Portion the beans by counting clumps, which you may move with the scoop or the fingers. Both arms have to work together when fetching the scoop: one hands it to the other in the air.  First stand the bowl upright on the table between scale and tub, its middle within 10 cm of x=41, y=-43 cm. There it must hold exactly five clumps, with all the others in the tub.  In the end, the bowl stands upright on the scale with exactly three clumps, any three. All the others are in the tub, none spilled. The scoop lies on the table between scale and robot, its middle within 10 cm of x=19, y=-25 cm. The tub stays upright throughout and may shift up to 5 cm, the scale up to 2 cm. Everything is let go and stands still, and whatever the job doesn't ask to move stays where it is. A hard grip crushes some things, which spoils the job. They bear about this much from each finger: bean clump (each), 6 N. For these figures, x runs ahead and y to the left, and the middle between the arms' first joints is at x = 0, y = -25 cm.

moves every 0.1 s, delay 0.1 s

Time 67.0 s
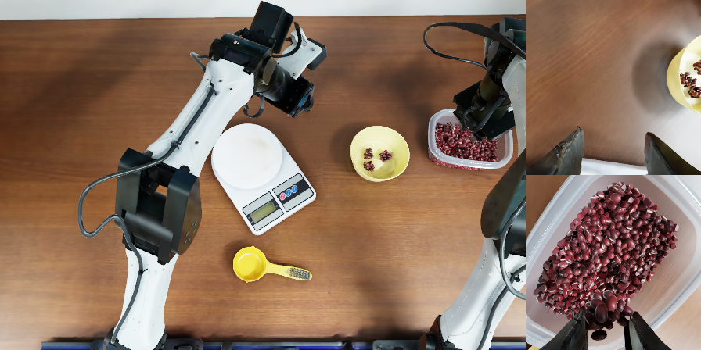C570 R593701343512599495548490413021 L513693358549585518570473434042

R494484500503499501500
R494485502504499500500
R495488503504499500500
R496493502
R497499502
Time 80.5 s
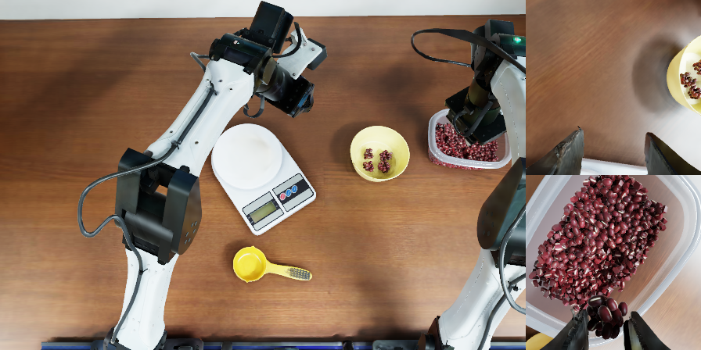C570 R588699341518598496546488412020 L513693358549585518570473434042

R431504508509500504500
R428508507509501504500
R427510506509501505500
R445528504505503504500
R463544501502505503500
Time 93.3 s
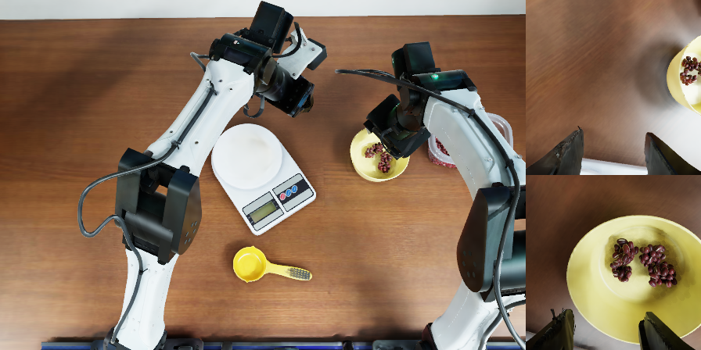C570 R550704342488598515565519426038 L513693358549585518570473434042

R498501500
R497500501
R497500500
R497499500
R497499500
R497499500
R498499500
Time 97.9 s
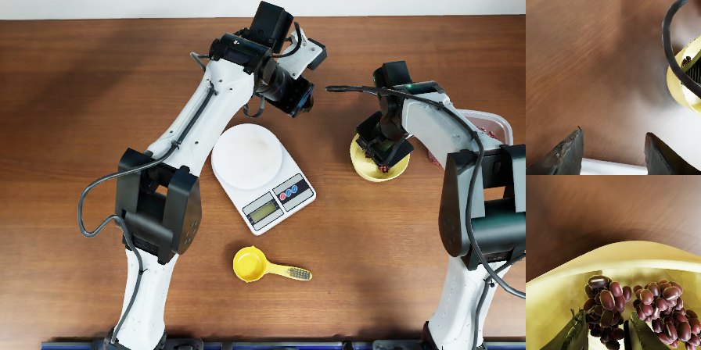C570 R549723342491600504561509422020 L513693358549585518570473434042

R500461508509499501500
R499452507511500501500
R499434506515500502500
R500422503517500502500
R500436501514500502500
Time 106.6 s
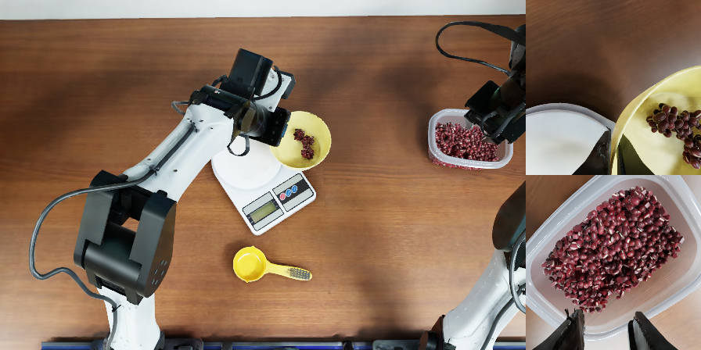C570 R594696342501600504566502425025 L498702348540587529587475457006

L439486496504492498495
L449488496504494497495
L471504496503498497495
L486519495500500498495
L501518494500503498495
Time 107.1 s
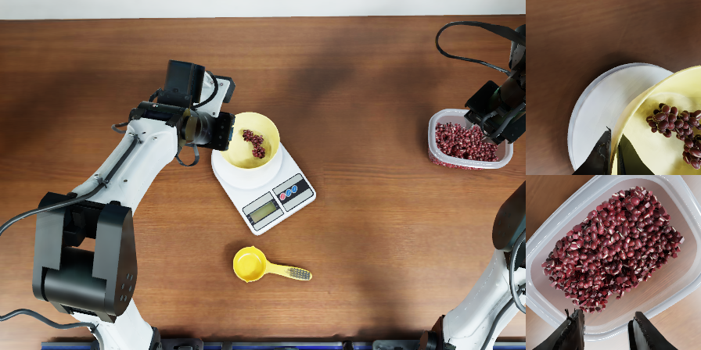C570 R594696342501600504566502425025 L475704347535587535592475470006

L508514494500504498495
L507509494500504497495
L505503496500503497495
L505500497500503497495
L504500497500503498495
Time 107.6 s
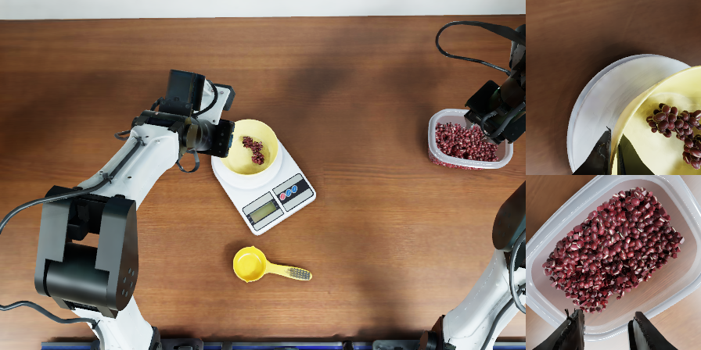C570 R594696342501600504566502425025 L475709346535587534592475469006

L504500497501502498495
L504500497501502498495
L504500497
L502500496
L502500496
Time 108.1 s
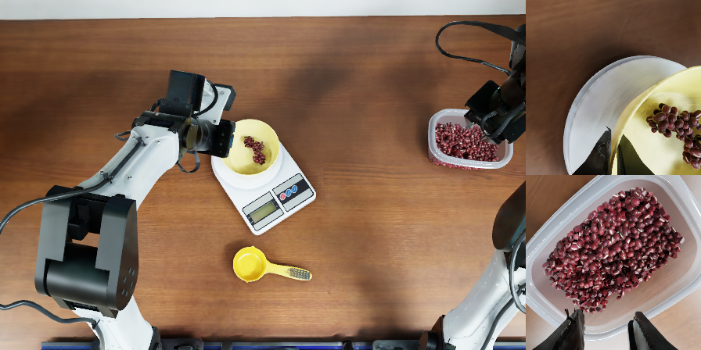C570 R594696342501600504566502425025 L476709346537586534591474469006

L501500497
L500500497
L500500497
L500500498
hold
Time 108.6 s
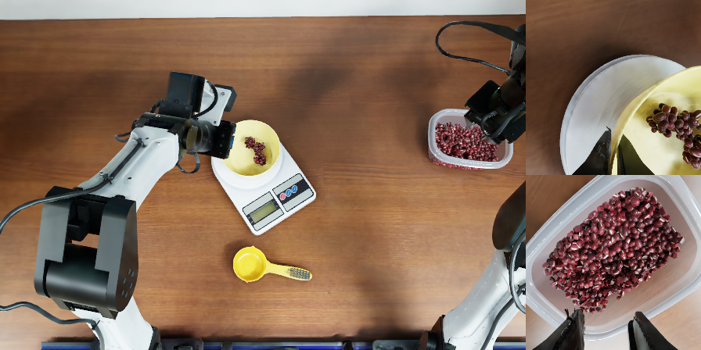C570 R594696342501600504566502425025 L476709346538586534591473468006

hold
hold
L500500499499500501537
L500500499499500501537
L500499501500500500523
L499497504
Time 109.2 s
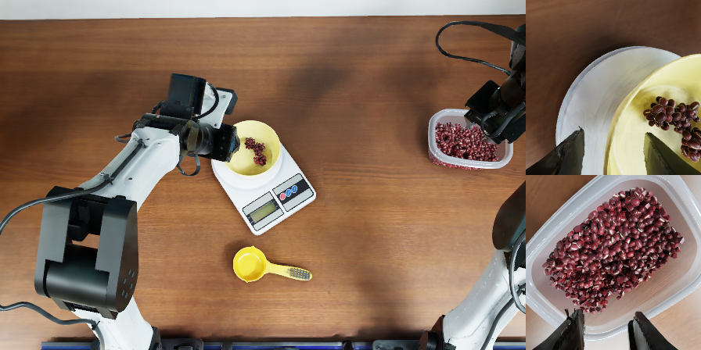C570 R594696342501600504566502425025 L477710344538587532591473467041

L499497504
L499497504
L499484505505499499500
L499471506508499499500
L501456511511499498500
L501448516512499498500
L500442512509499498500
L499436509507499499500
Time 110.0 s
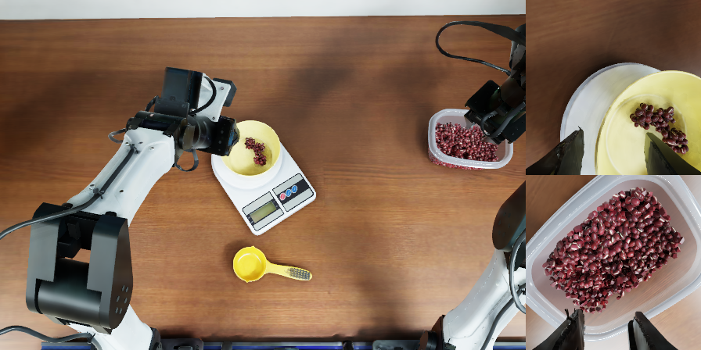C570 R594696342501600504566502425025 L477700346539584538590474465041

L481442503505498499500
L463450502504497500500
L456470499501498500500
L459483499500500500500
L478489498501503499500
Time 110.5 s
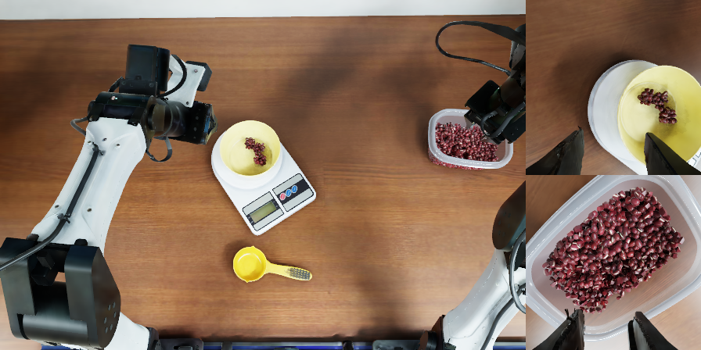C570 R594696342501600504566502425025 L466687343536586537592474470042

L492489499502505499500
L500487502503504498500
L500487504504502498500
L499486506504501498500
L498487505504500498500
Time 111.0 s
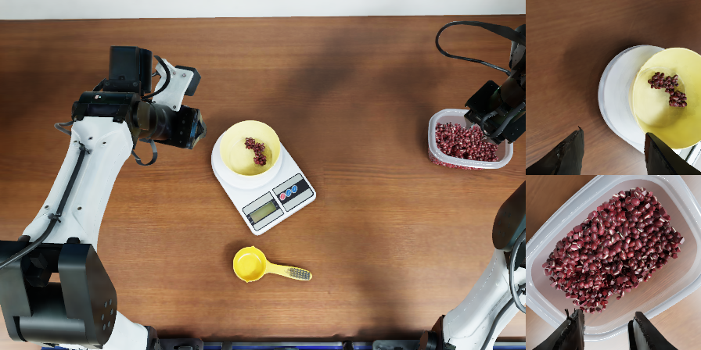C570 R594696342501600504566502425025 L463687341537587533591474467042

L498487506504500499500
L498487506504500499500
L499488505503500499500
L499491503
L500495501
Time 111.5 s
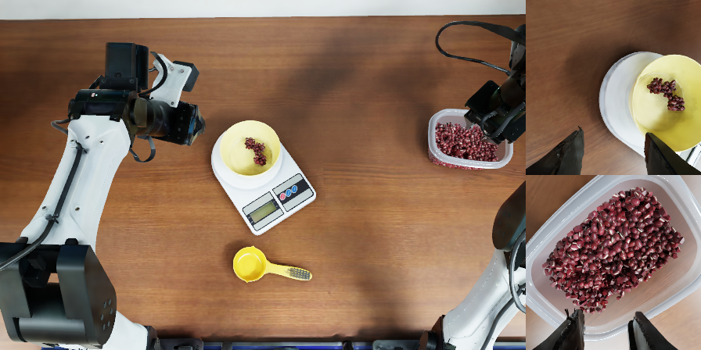C570 R594696342501600504566502425025 L462685343538585535590474466042

L500498500
hold
hold
hold
hold
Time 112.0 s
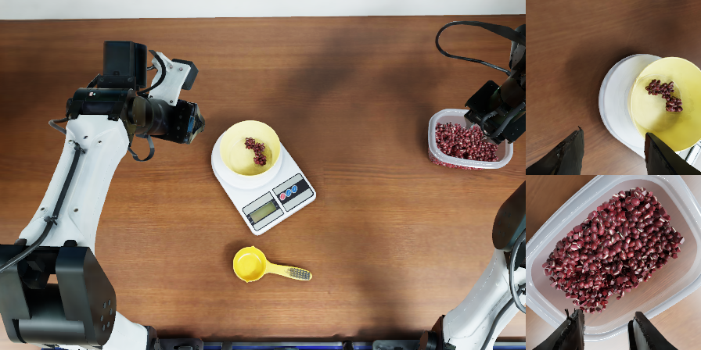C570 R594696342501600504566502425025 L462684343539585536590474466042

hold
hold
hold
hold
hold
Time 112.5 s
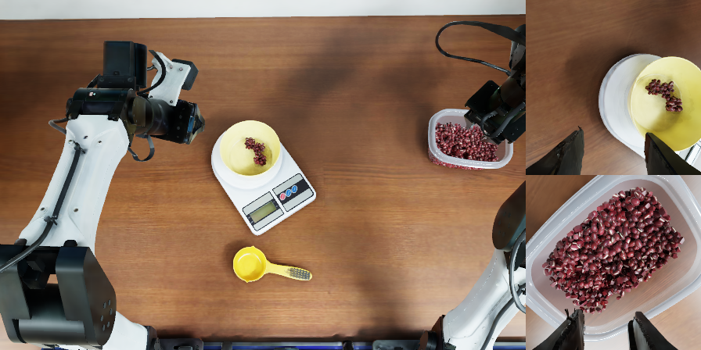C570 R594696342501600504566502425025 L462684343539585536590474466042

hold
hold
hold
hold
hold
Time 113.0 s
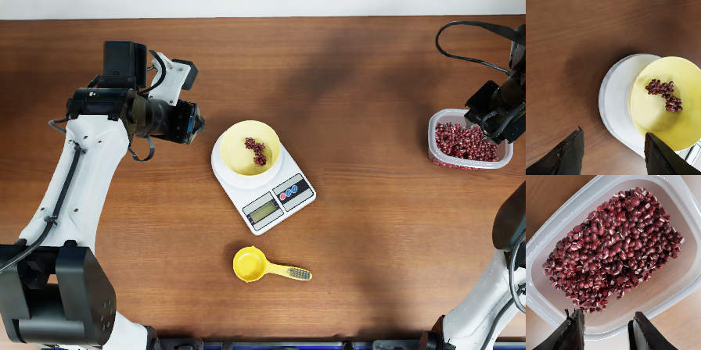C570 R594696342501600504566502425025 L462684343539585536590474466042

done
